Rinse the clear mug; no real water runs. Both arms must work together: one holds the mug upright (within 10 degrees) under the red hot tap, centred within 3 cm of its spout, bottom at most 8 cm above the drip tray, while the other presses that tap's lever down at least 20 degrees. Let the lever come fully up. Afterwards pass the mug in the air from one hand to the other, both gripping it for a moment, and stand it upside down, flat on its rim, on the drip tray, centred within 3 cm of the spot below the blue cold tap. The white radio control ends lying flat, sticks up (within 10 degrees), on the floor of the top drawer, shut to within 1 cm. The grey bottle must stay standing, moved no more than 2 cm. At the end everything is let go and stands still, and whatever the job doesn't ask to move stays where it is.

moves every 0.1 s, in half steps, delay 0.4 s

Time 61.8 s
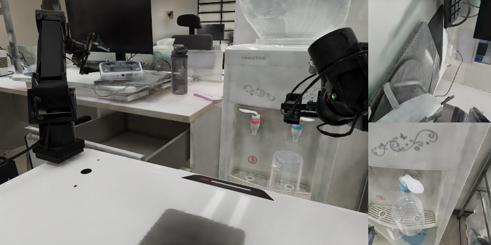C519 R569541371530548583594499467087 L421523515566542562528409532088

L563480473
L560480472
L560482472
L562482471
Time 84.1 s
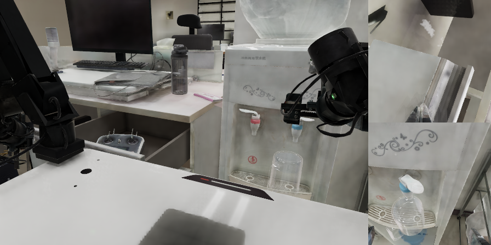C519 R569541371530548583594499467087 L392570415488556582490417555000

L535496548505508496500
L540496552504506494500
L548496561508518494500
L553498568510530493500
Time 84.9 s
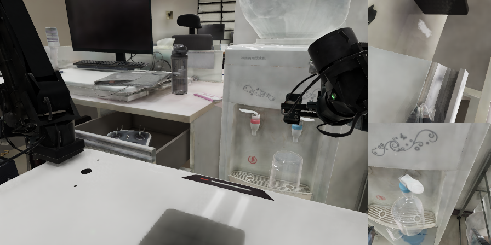C519 R569541371530548583594499467087 L398570431489553584496415553000

L561504551507532490500
L558504555507530492500
L554502550507528492500
L557502551507526492500
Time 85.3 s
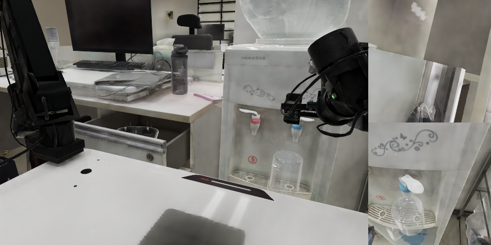C519 R569541371530548583594499467087 L403570441501550587503413550000

L558502555509524491500
L557504551507522492500
L557504553507522490500
L550502552507520492500
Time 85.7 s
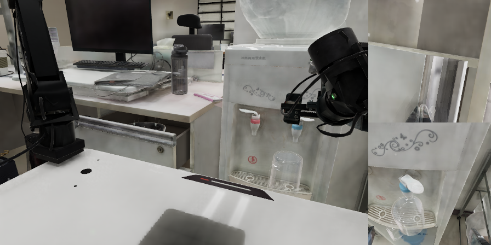C519 R569541371530548583594499467087 L410571451514546588509411545000

L548500551508518494500
L535500528505514496500
L532500521503510497500
L530500521503510497500
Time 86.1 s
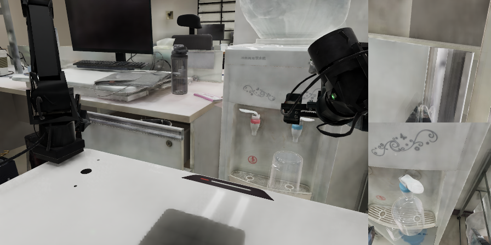C519 R569541371530548583594499467087 L418572463525540588511409539000

L524500520503508497500
L524502518501506497500
L520500515501506497500
L520502515499506498500
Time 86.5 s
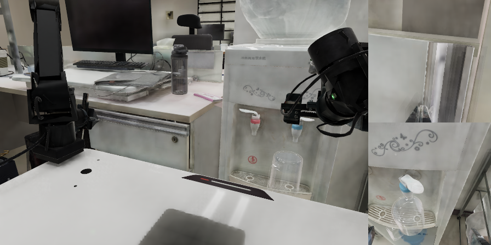C519 R569541371530548583594499467087 L422572469529538588511407536000

L518502509499506498500
L517502508
L518502509
L519502513
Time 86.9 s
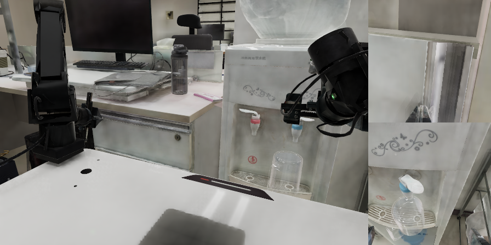C519 R569541371530548583594499467087 L424572472529537588512407535000

L518502509
L515502504
L513502499
L513502499
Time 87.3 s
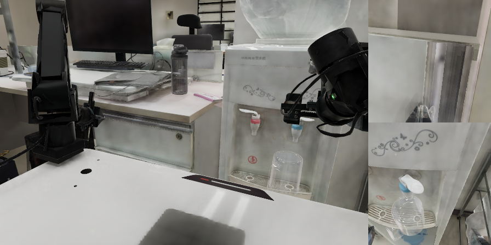C519 R569541371530548583594499467087 L425572474530537588512407535000

L513502499
L513502499
L513502499
L513502499
L513502499
L502488477497504499500
L494476454495504498500
L487466449496506500500
L488468455496506502500
L496474462496508502500
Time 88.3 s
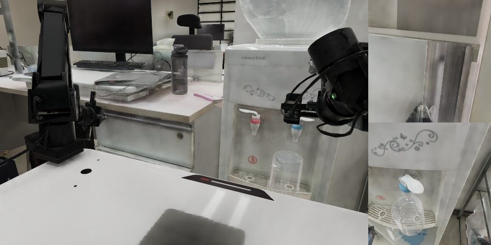C519 R569541371530548583594499467087 L426572474530538587511408537000

L502486477498508501500
L502488481500506500500
L502486481500506500500
L501484482500506500500
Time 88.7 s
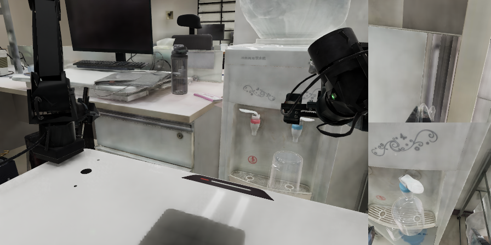C519 R569541371530548583594499467087 L422567466529541586511409540000

L503486483500506500500
L505488482500506500500
L504488485502506499500
L502488486502506499500
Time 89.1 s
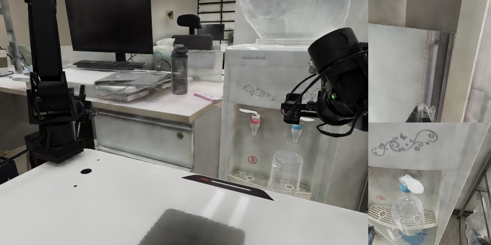C519 R569541371530548583594499467087 L421565463529543586512410541000

L503488488502506499500
L505490491502508499500
L509494496502508499500
L510496498502506499500
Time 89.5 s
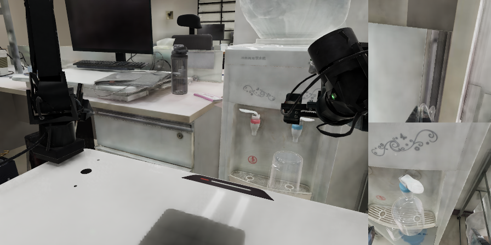C519 R569541371530548583594499467087 L420563460529544585512410542000

L508494498502506499500
L508494498
L508494498
L506496499
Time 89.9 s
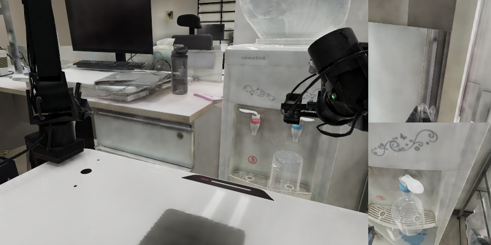C519 R569541371530548583594499467087 L420563459530544585513410542000

L504498500
hold
hold
hold
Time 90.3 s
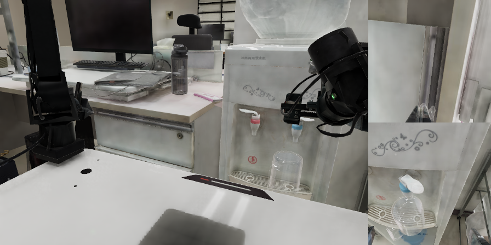C519 R569541371530548583594499467087 L420562459531543584513410541000

hold
hold
hold
hold
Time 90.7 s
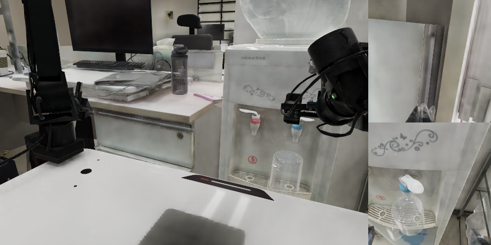C519 R569541371530548583594499467087 L421562459532543584513410541000

hold
hold
hold
hold
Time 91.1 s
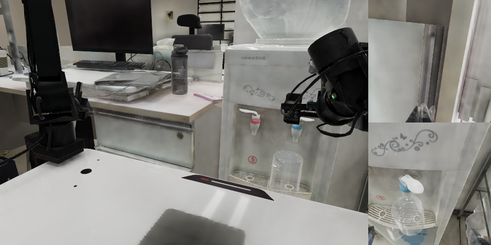C519 R569541371530548583594499467087 L421562459532543584513410541000

hold
hold
hold
hold
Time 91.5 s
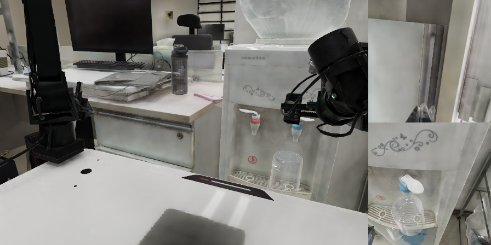C519 R569541371530548583594499467087 L421562459532543584513410541000

done
